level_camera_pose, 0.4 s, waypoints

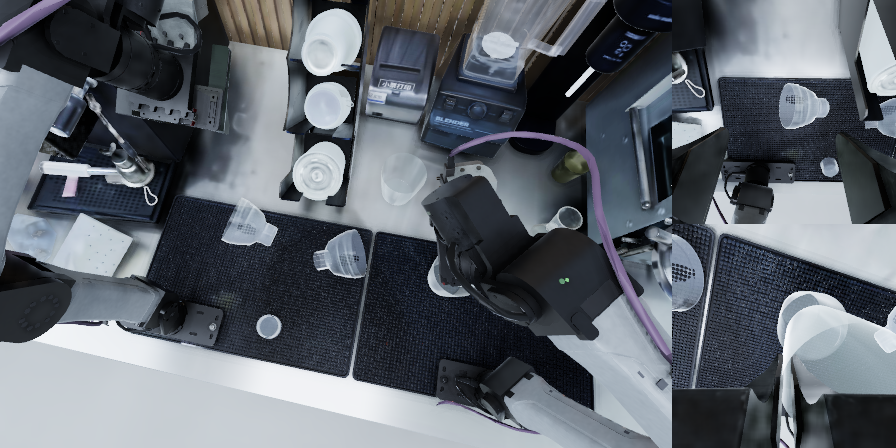R 177 538 128, 3 88 48, 99 -9 10, 6. L -204 440 309, 10 89 44, 98 -1 -21, 87. Camera 740, 0 95 32, 100 0 0
R544634282503588548599491510006 L449610327510589544598499479087

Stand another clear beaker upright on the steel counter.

R549631293498588548596489525000
